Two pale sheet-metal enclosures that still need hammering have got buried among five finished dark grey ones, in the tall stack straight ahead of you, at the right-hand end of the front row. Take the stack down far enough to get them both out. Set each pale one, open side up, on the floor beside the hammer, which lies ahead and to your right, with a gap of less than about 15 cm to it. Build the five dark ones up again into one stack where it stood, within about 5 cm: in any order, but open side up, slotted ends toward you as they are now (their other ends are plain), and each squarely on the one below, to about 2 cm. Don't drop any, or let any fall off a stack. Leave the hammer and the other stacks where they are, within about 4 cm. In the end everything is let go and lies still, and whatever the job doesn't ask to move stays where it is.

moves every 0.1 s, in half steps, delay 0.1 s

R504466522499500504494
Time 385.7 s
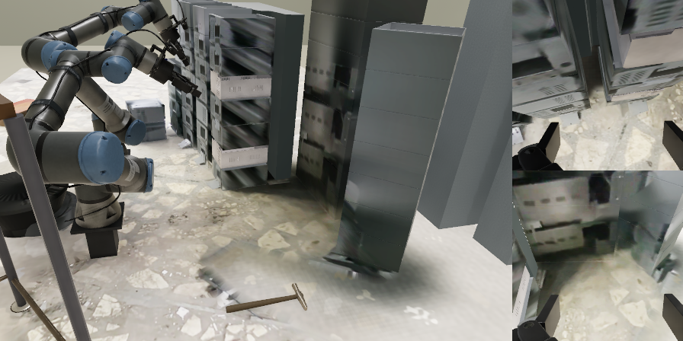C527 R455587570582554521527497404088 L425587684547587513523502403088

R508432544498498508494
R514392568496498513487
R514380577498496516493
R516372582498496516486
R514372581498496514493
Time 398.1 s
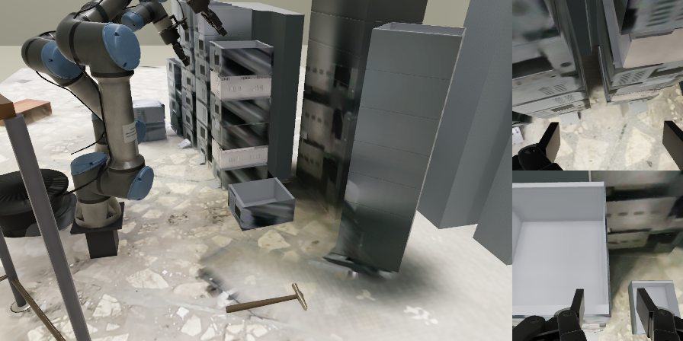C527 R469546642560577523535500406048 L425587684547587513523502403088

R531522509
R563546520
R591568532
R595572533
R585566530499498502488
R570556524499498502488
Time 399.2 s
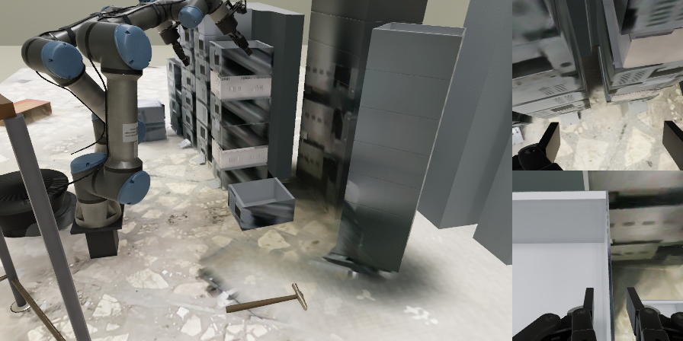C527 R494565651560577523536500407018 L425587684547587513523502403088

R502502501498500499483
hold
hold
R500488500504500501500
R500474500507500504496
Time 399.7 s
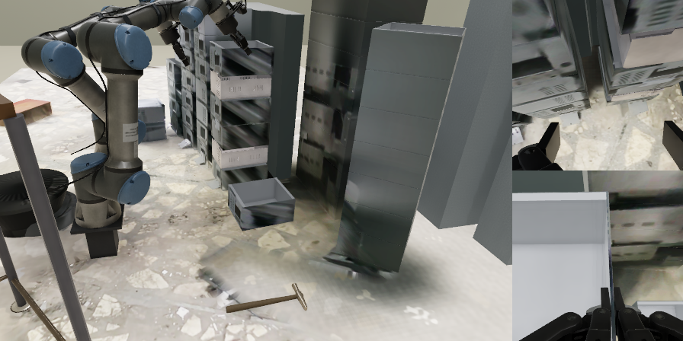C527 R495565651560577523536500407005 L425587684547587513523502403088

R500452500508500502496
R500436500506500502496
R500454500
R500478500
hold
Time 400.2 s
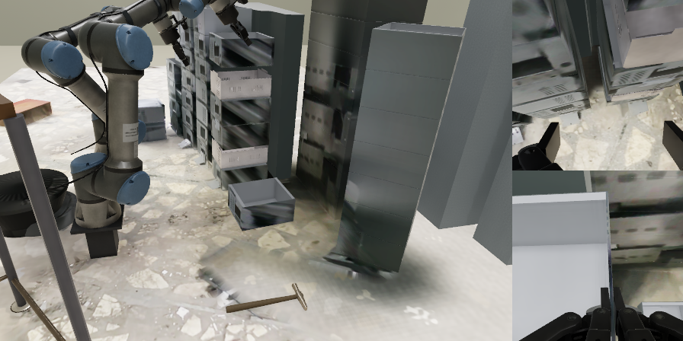C527 R494556652558577526536504407005 L425587684547587513523502403088

hold
R513496460
R527492420
R541482377
R545472365
R547476355
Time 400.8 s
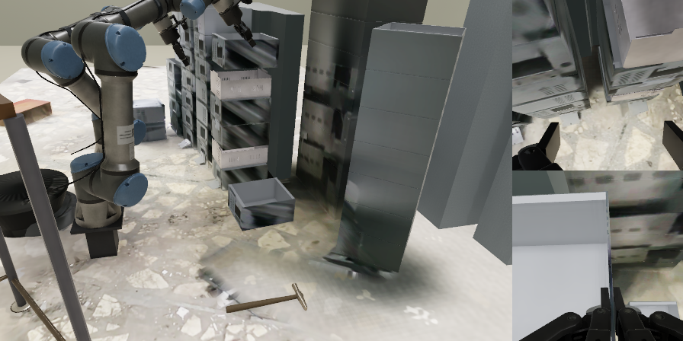C527 R500555636558577526536504407005 L425587684547587513523502403088

R545482355
R545506357
R546526359
R542562373
R537582386
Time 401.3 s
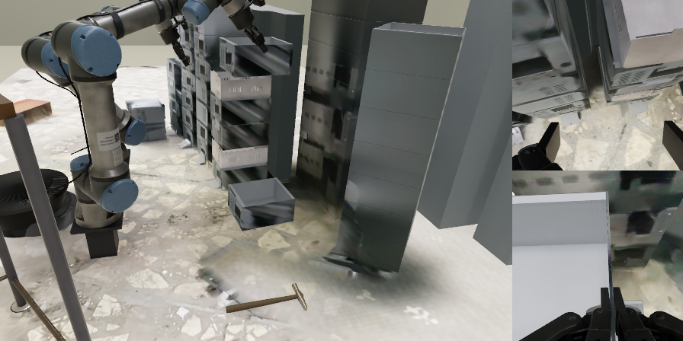C527 R512558600558577526536504407005 L425587684547587513523502403088

R529608406
R526620416
R521632435502502501496
R518636443
R513642456
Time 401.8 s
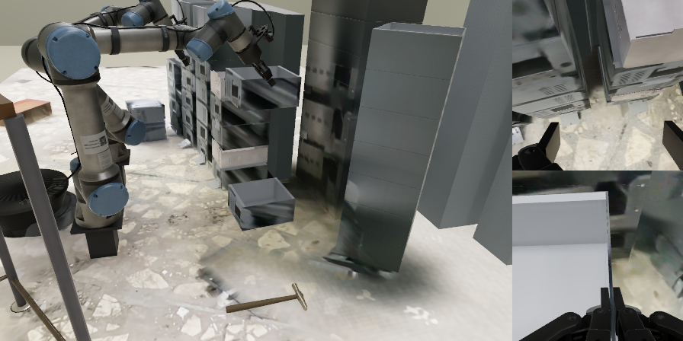C527 R518586582559577526535505406005 L425587684547587513523502403088

R513648462
R509650469
R510648474
R506650479
R507652481
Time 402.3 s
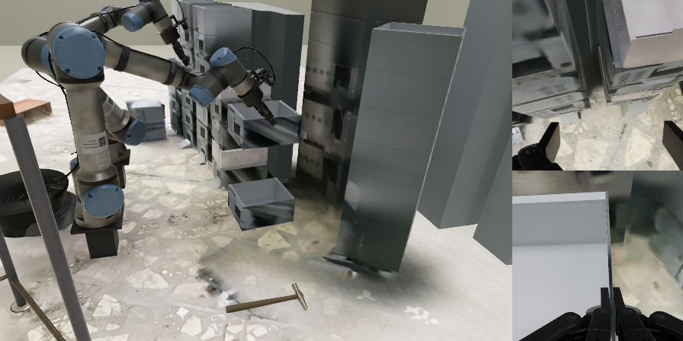C527 R520617575559577526535505406005 L425587684547587513523502403088

R504654485
R503652488
R502648492
R502642494
R501618496
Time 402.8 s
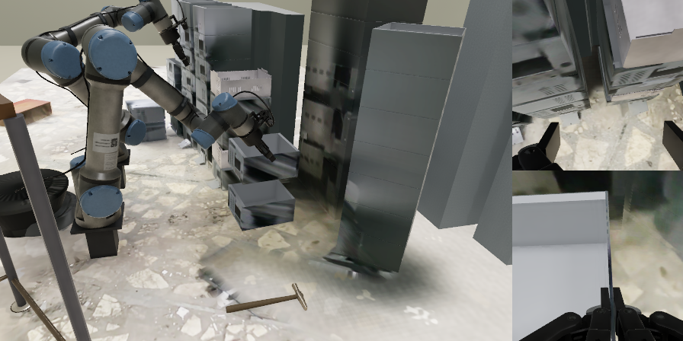C527 R521652572559577526535505406005 L425587684547587513523502403088

R500598500
R500568500
R498556499
R500538500496500499496
R500532500492500498496
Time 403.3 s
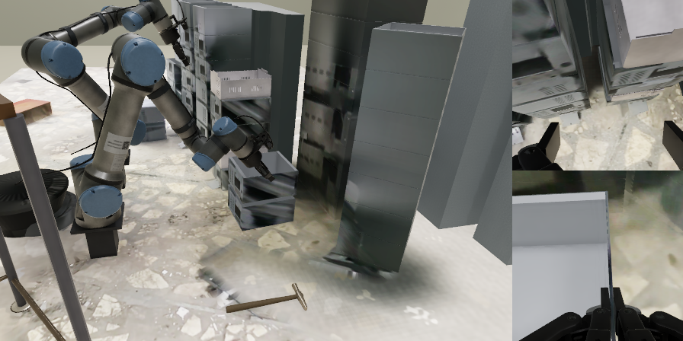C527 R521672572559577526535505406005 L425587684547587513523502403088

R499516502493500496496
R498508501
R498504501
hold
hold
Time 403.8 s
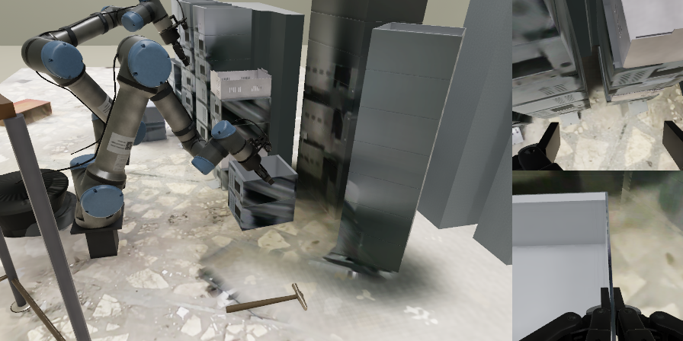C527 R521673572560576523535501406005 L425587684547587513523502403088

R500502500499498502540
R500500500499500502540
R483462493500500500540
R466424486500500500531
R447386489500498500517
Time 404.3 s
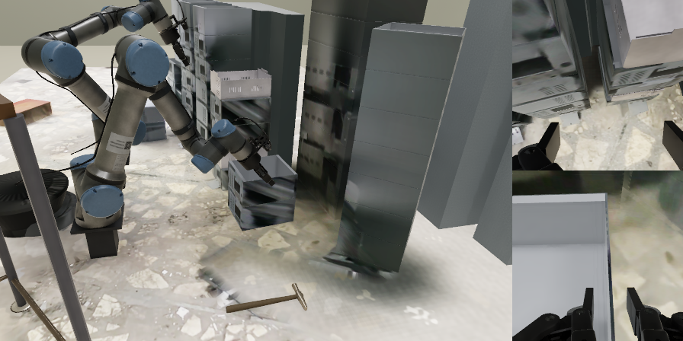C527 R518668571560577523535501406044 L425587684547587513523502403088

R441376496
R441366518
R446368537
R452370559
R454372566
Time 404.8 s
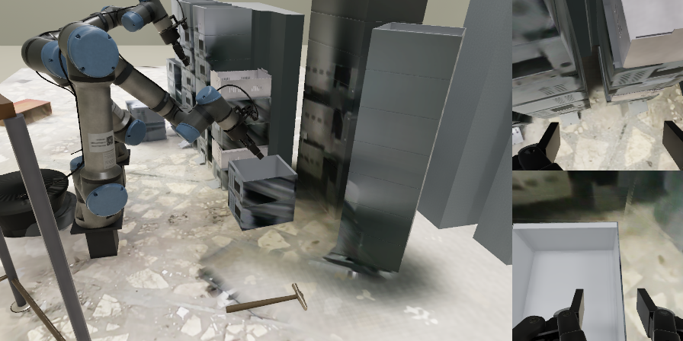C527 R506639576559577523536501407049 L425587684547587513523502403088

R457376577
R458380582
R459382586
R456384587
R455388591
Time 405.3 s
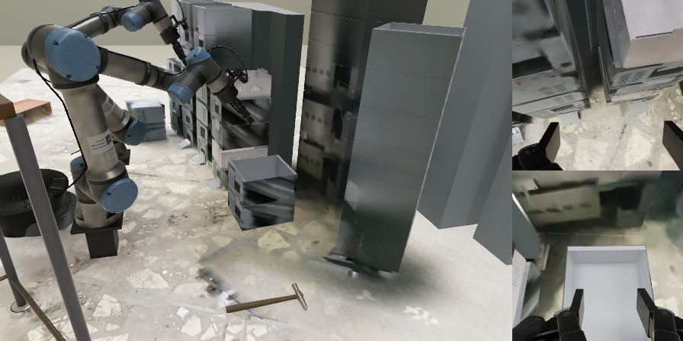C527 R497614593559577523536501407049 L425587684547587513523502403088

R455392593498500499500
R452396595
R449398598
R444408603
R438416607
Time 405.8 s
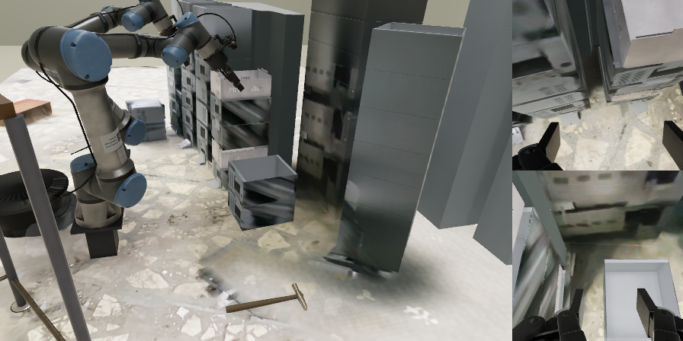C527 R485588617560577523536500407049 L425587684547587513523502403088

R433432612
R430442615
R432466607
R437478598
R463494556
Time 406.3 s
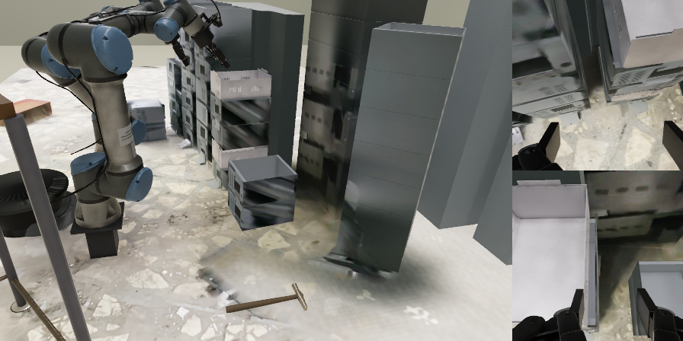C527 R469576642560577523536500407049 L425587684547587513523502403088

R485496523
hold
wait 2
R531526509
R562552522
R593578533
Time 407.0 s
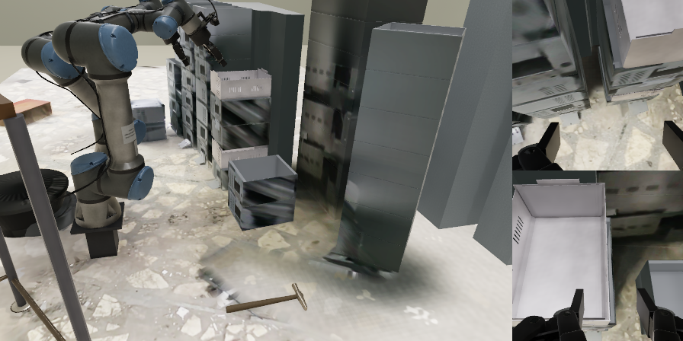C527 R472580647560577523536500407049 L425587684547587513523502403088

R596584536
R587576531500500500488
R571564527500500500488
R552544521500500500483
R543534516500500500494
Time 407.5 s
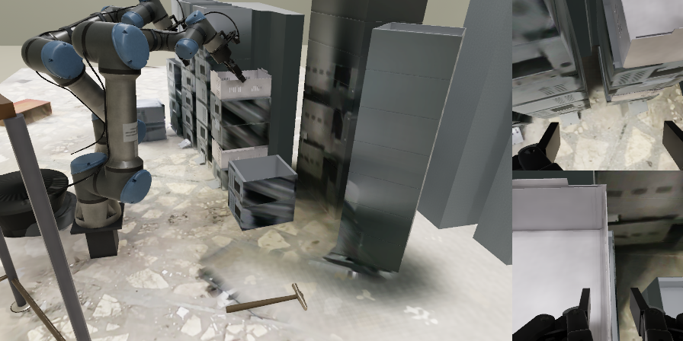C527 R491596654560577523536500407036 L425587684547587513523502403088

R524518511500500500464
R513508506500500500469
R501500502500498500470
R501500502500498500487
hold
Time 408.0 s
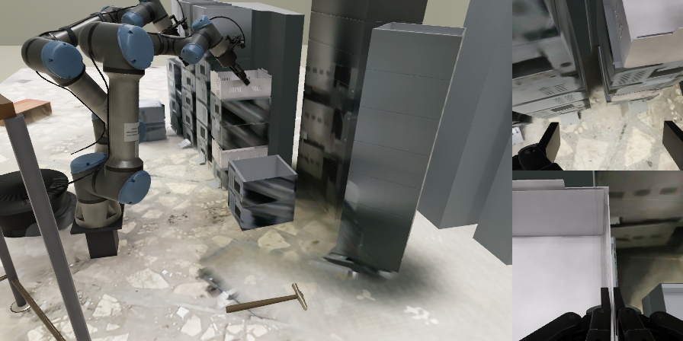C527 R494598655560577523536500407005 L425587684547587513523502403088

hold
R500488500504500501500
R500474500506500502496
R500450500508500502496
R500434500
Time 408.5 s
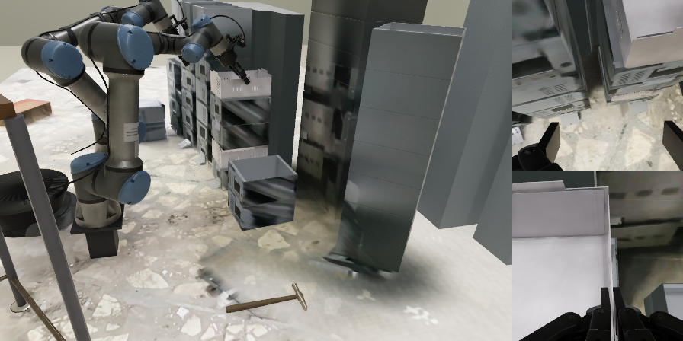C527 R494596655559577525536502407005 L425587684547587513523502403088

R500450500
R500476500
R500492500
R500492500
R500494500
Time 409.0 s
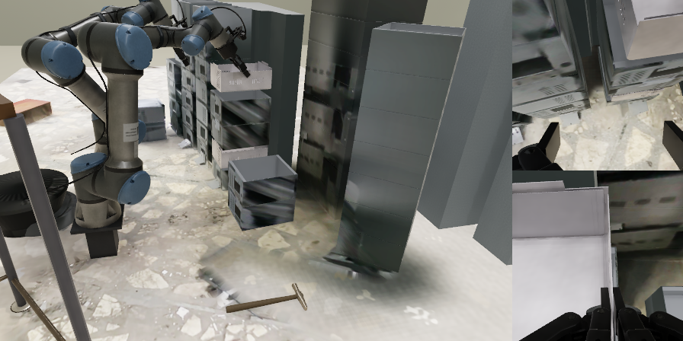C527 R494589655559577526536504407005 L425587684547587513523502403088

hold
hold
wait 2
R506500458
R512498414
R517502368
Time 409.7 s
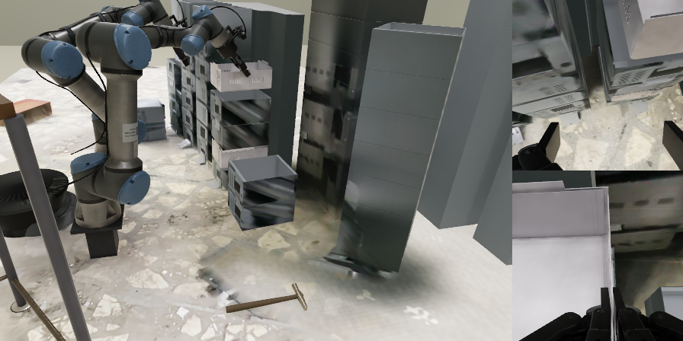C527 R495588648559577526536504407005 L425587684547587513523502403088

R518506355
R519516345
R521520346
R520526348
R521530346
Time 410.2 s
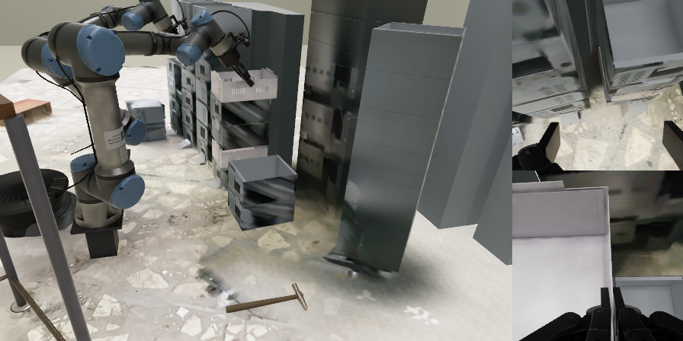C527 R499591614559577526536504407005 L425587684547587513523502403088

R520534348
R520538350
R519542352
R517546351
R517548351
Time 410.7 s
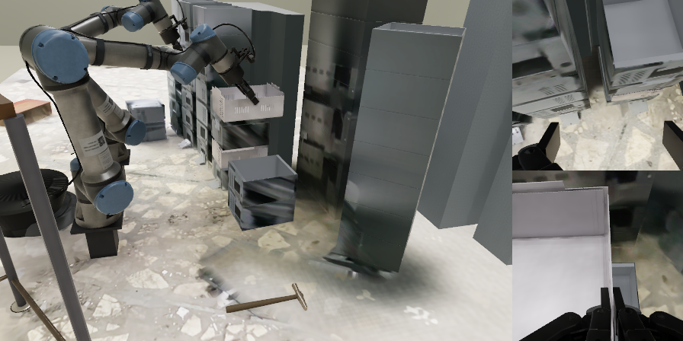C527 R504600579559577526536504407005 L425587684547587513523502403088

R519550354
R519554354
R518556355
R518562355
R518562355
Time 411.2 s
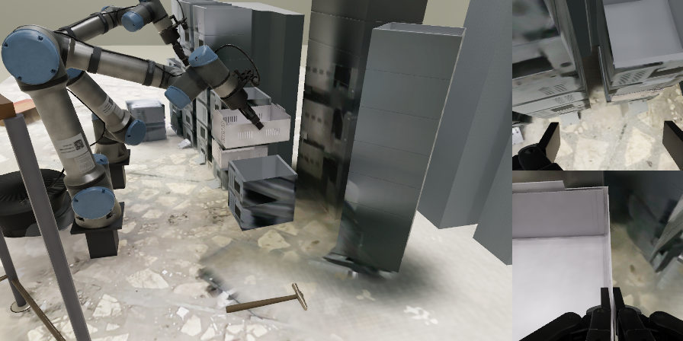C527 R508611545559576526536504407005 L425587684547587513523502403088

R518564355
R518564357
R520568358
R518568357
R518568357
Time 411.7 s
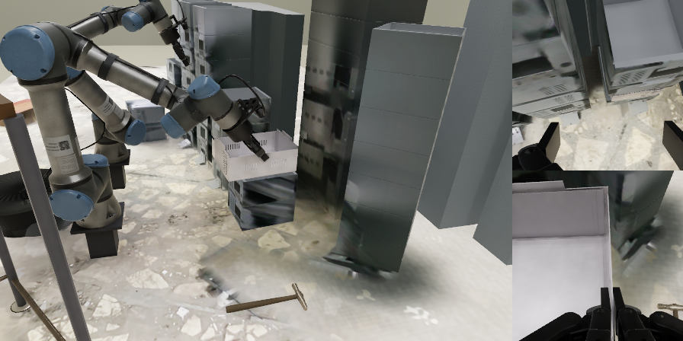C527 R512626512559577526536504407005 L425587684547587513523502403088

R519564360
R519568360
R519568360
R519570360
R519568360
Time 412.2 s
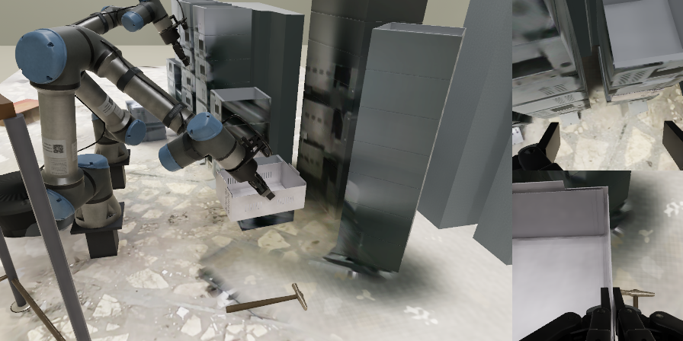C527 R517640479559577526536504407005 L425587684547587513523502403088

R519570360
R517572361
R517574361
R517574361
R518576364
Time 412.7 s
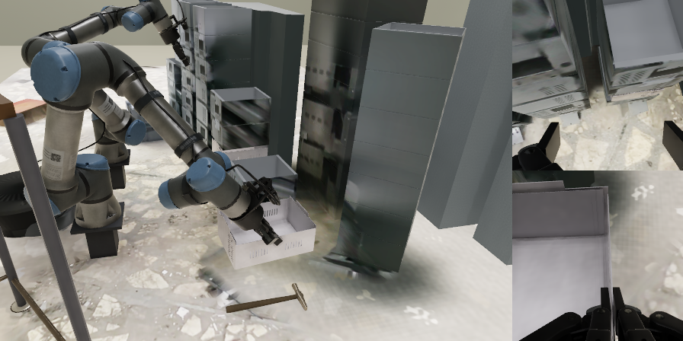C527 R521654449559576526536504407005 L425587684547587513523502403088

R517580366
R517584368
R515586367
R515596375
R513604381
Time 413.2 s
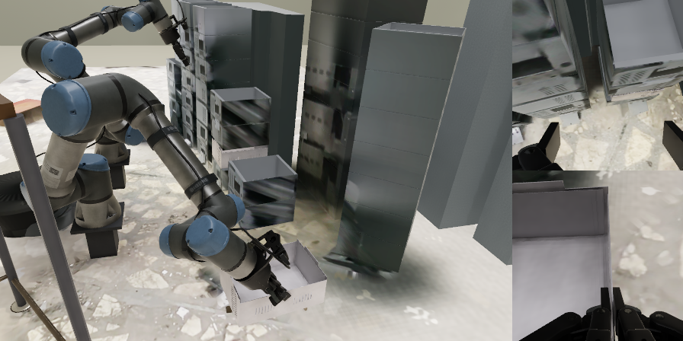C527 R525673415559577526536503407005 L425587684547587513523502403088

R510618405
R507626423
R504618457
R502602478
R499576498
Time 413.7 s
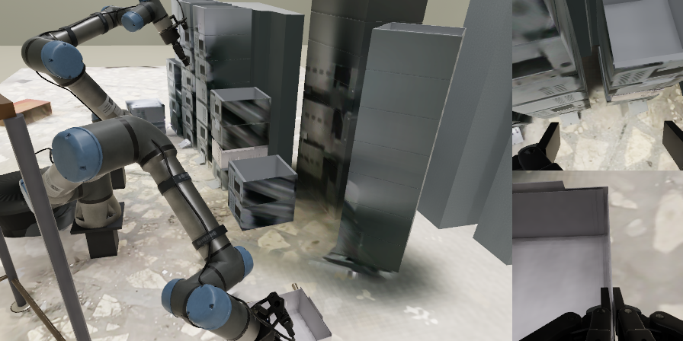C527 R527698399559577526536504407005 L425587684547587513523502403088

R500562500
R499544502498502499496
R500538500496502499496
R498524501
R497516503
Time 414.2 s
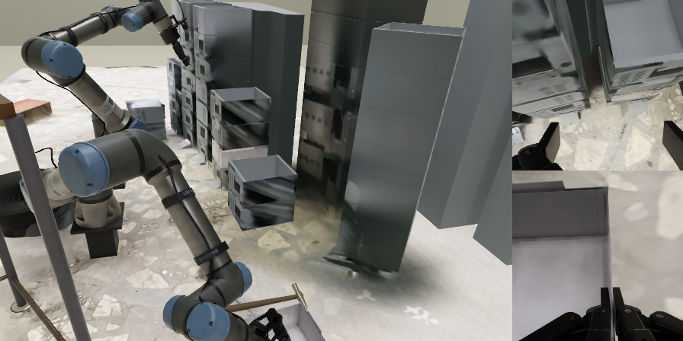C527 R527707399560577524535501406005 L425587684547587513523502403088

R496510505
R498508506
R499506504
R499504502
R498504499
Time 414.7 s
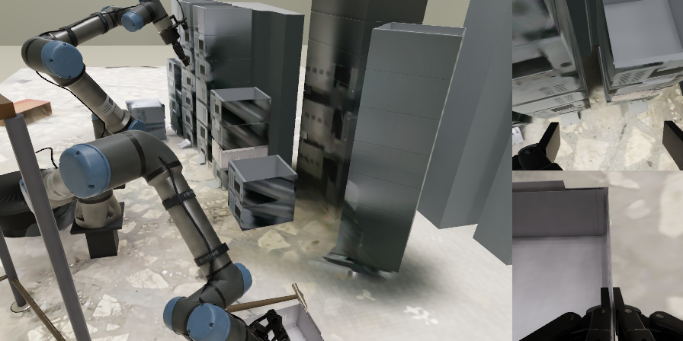C527 R527708399560577524535502406005 L425587684547587513523502403088

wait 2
R500502500500500500540
R500500500500500500540
R485460496500500500540
R470420489500500500530
R460386489498500499517
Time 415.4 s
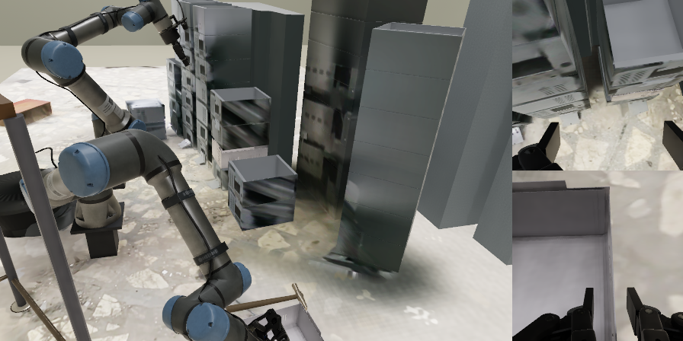C527 R524703399559577524535502407044 L425587684547587513523502403088

R459382492
R457386527
R455392556
R458404596
R461412614
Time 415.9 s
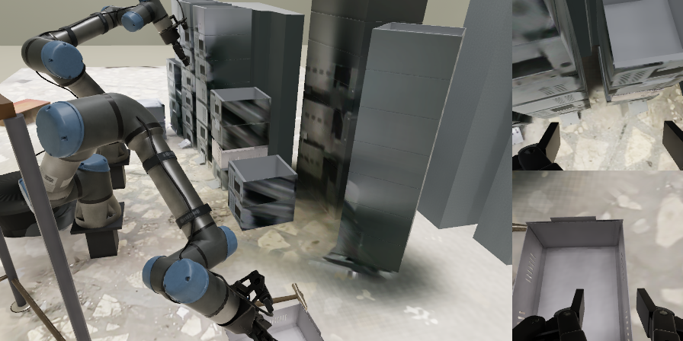C527 R514679407559577524535502406048 L425587684547587513523502403088

R466426634
R469434637
R472444642
R472446642
R473452644
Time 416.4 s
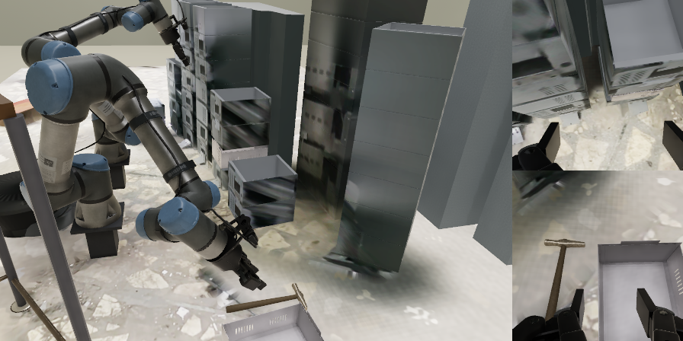C527 R507666436559577524535502407048 L425587684547587513523502403088

R473454646
R475456647
R475456647
R475456647
R475458647
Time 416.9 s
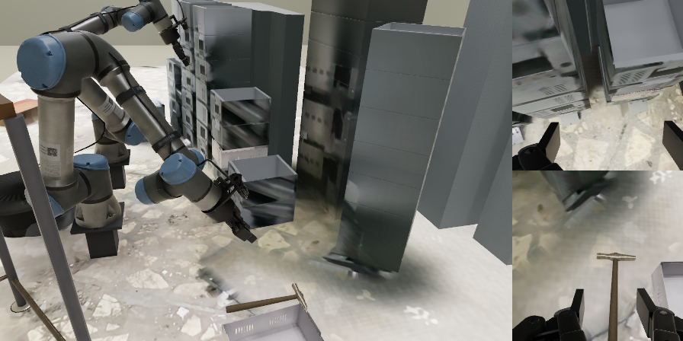C527 R501657470559577524535502407048 L425587684547587513523502403088

R477458645
R477458647
R477456647
R475456647
R475456647
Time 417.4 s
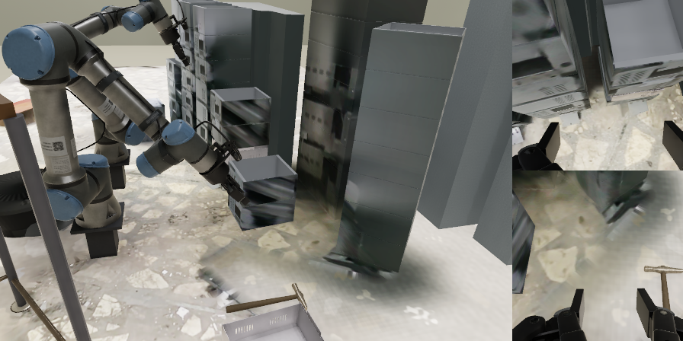C527 R496648504559577523535501406048 L425587684547587513523502403088

R475458647
R474456649
R473456646
R473452646
R473452644499500498500
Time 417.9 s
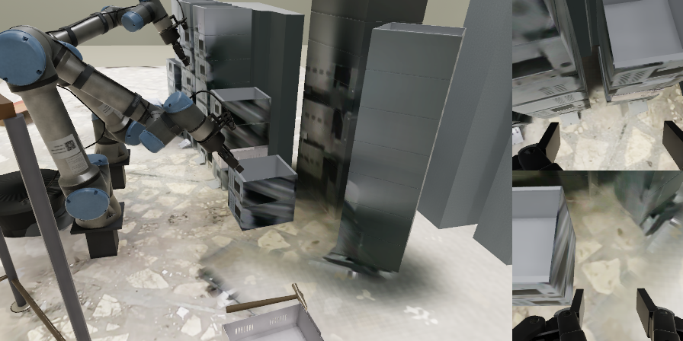C527 R489638541559577523535501406048 L425587684547587513523502403088

R473450644
R473448644
R473446646
R473446646
R473444644
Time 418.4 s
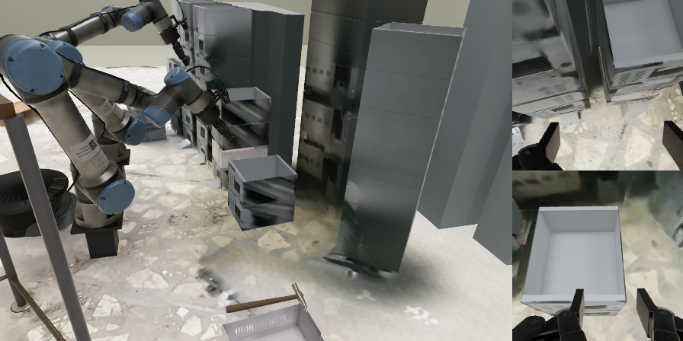C527 R483628572560577523535500406048 L425587684547587513523502403088

R472444642
R472444642
R472444642
R472442644
R470442643
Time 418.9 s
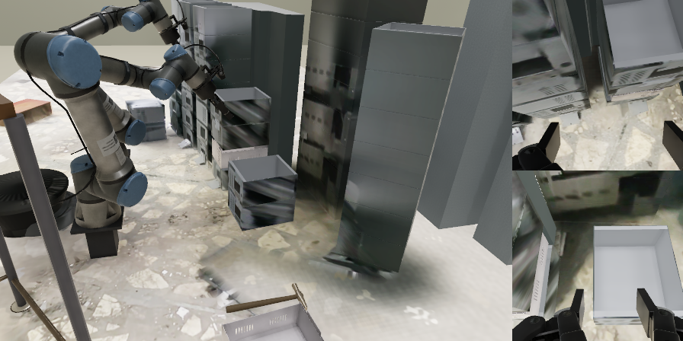C527 R477616604560577523535500407048 L425587684547587513523502403088

R470440641
R470440641
R472446627
R474452613
R486472565
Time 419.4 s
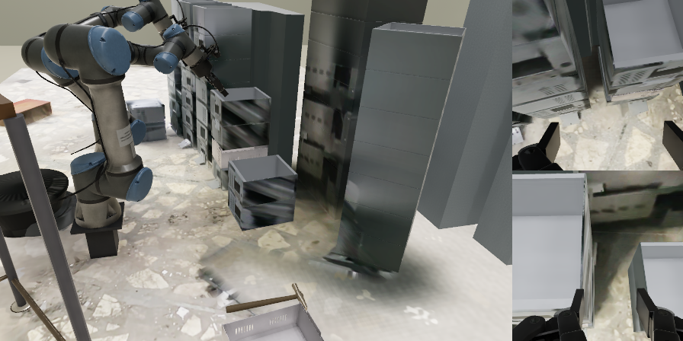C527 R470602638560577523535500406048 L425587684547587513523502403088

R494486527
hold
hold
R533522509
R562544522
R591566532
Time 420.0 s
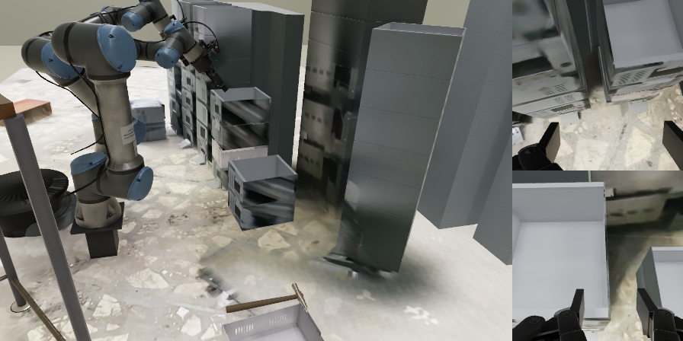C527 R474605643560577523535500406048 L425587684547587513523502403088

R594568535
R585562530500500500488
R570550526500500500488
R551534519500500500483
R541528516500500500494
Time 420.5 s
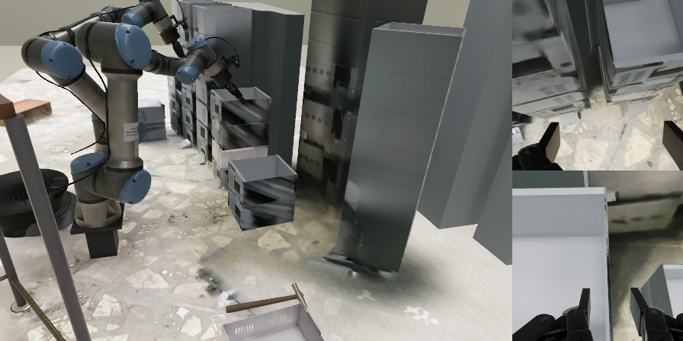C527 R492618650560577522535500406036 L425587684547587513523502403088

R523514508500500500464
R511506505500500500470
R504498501502500501470
R501498502502500501487
hold
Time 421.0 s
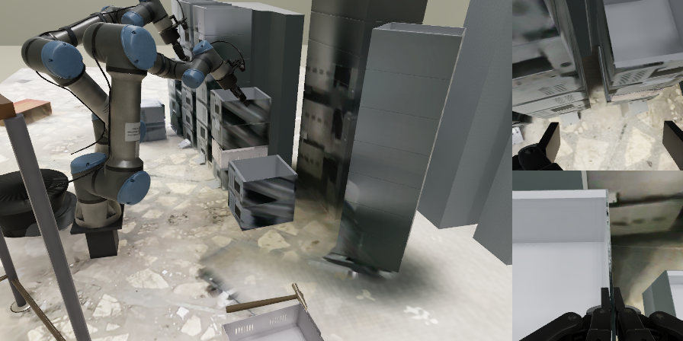C527 R495620651560577523535500406005 L425587684547587513523502403088

hold
R502484501504500501500
R500472500508500502496
R500448500508500502496
R500434500506500502496
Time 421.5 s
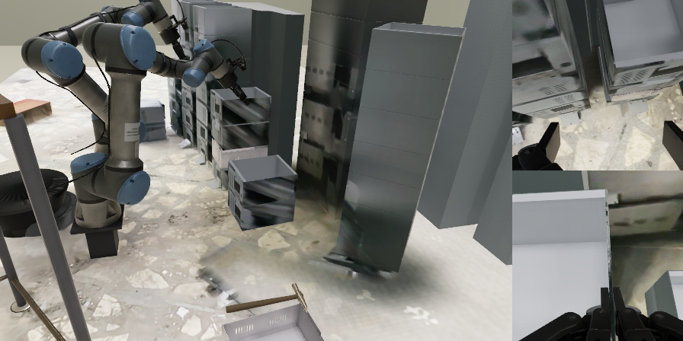C527 R494617651559577525535503407005 L425587684547587513523502403088

R502448501
R500476500
R500494500
R500494500
R500494500
R500494500
R500494500
R500494500
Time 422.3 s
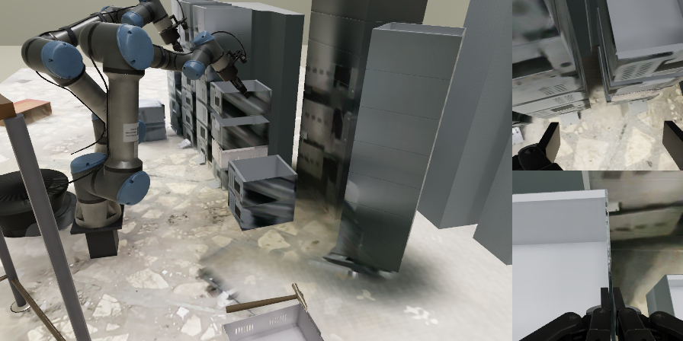C527 R495611651558577525535504407005 L425587684547587513523502403088

hold
hold
hold
hold
R513504462
R525508426
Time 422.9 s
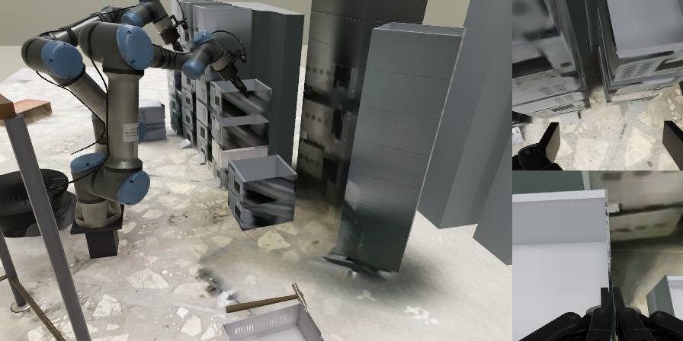C527 R495610651558577526535504407005 L425587684547587513523502403088

R540512382
R543510371
R547510357
R546508359
R546510359
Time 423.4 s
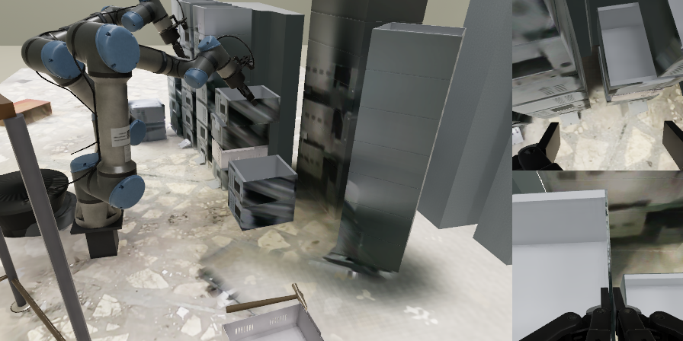C527 R505612620558577526535504407005 L425587684547587513523502403088

R548512362
R546522361
R545528363
R542550368
R542566375
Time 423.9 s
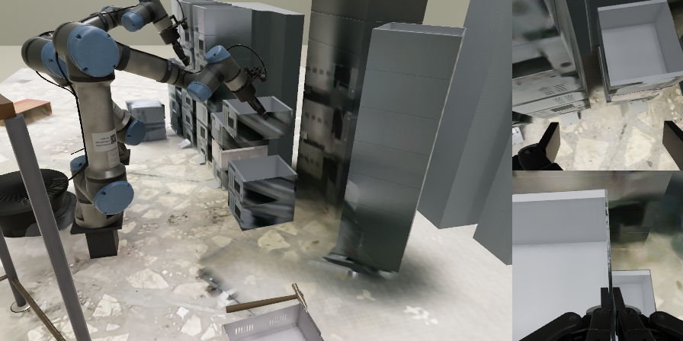C527 R516617589559577526535505407005 L425587684547587513523502403088

R533592399
R527602418
R514598452
R508586471
R502566492
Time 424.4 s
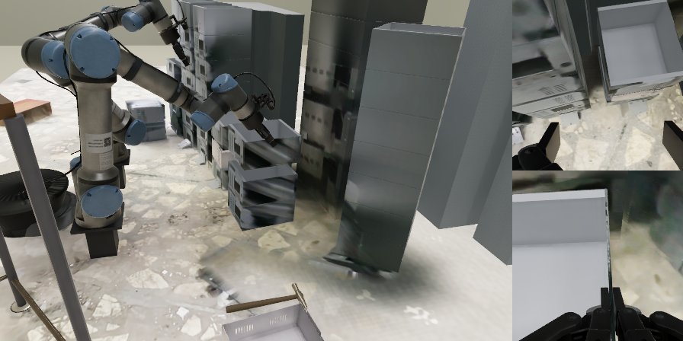C527 R521637572559577526535505407005 L425587684547587513523502403088

R501558496
R498540499496500499496
R498536499494500498496
R498520499
R498514499
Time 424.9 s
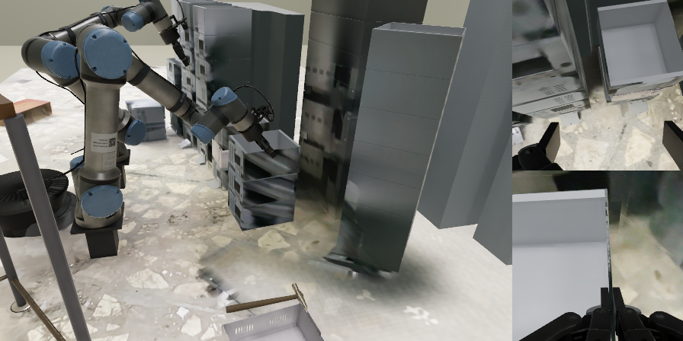C527 R521645572560576524535502406005 L425587684547587513523502403088

R498508499
R498508499
R498506499
R498506499
R498506499
R498506499
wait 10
R498502499500500500540
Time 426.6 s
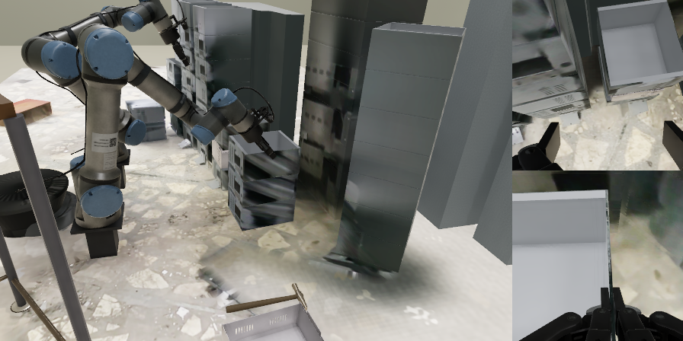C527 R521645572560577524535502406005 L425587684547587513523502403088

R498500499500500500540
R483468493498500499540
R468432487498500499530
R457414490500500500517
R457420496
